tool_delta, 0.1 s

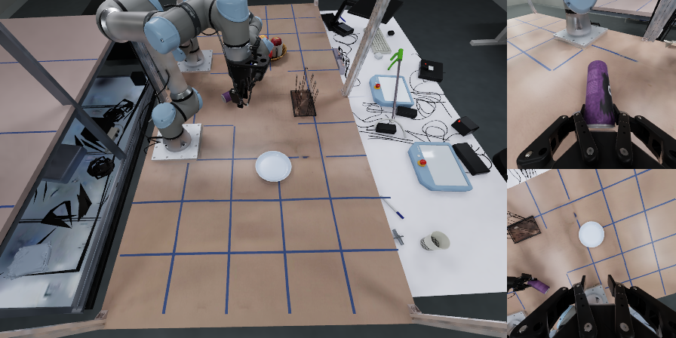R -57 561 619, 0 100 0, -33 0 -94, 48. L -117 941 1125, -57 71 -42, -59 0 81, 57. Camera 993, -3 86 51, 100 3 0

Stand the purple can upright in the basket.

R500500500500500500499 L538499460500500500499
